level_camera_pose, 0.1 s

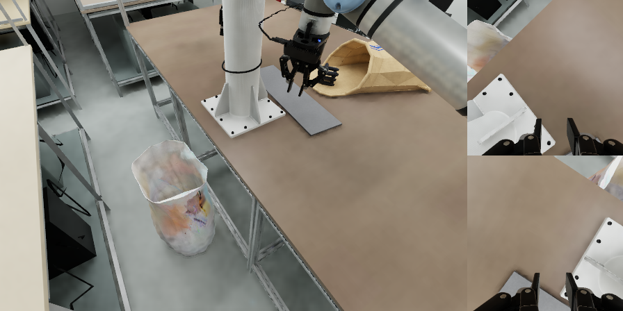R 181 410 621, -9 100 1, -87 -9 49, 33. L -50 402 1046, -18 97 -16, 16 19 97, 33. Camera 634, -1 75 66, 100 2 0
R545603405491600501413491549033 L488601511482597484516519597033

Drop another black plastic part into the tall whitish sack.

L509618504487598488484510598033
